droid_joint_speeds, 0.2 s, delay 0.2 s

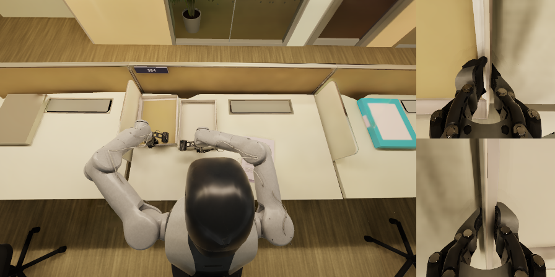R joints 18 -96 -39 -68 9 -19 46, 437 76 28, 7 18 -98, 100 0 7, 13. L joints 153 50 -119 -75 32 -47 -16, 459 378 24, 0 0 -100, -100 -4 0, 2. Camera 80 18 1106, 37 -1 -93, -1 -100 1

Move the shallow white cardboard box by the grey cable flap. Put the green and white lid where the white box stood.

[0.25, 0.08, 0.13, -0.14, 0.18, -0.05, 0.19, 1.00, -0.28, -0.03, 0.07, -0.13, -0.09, -0.13, -0.08, 1.00]
